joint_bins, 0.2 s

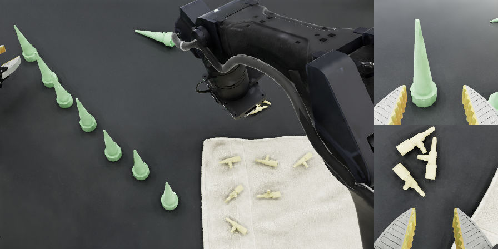R joints 31 125 94 -60 16 90, 380 -106 61, 12 -25 -96, -87 -49 2, 27. L joints 30 138 74 28 62 32, 518 359 62, 74 -62 -27, -64 -77 0, 41. Camera -15 1 716, 48 0 -88, -4 -100 -2

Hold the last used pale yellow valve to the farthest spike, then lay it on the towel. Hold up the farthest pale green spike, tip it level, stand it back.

127 131 133 125 129 133 81 128 130 131 130 127 125 121
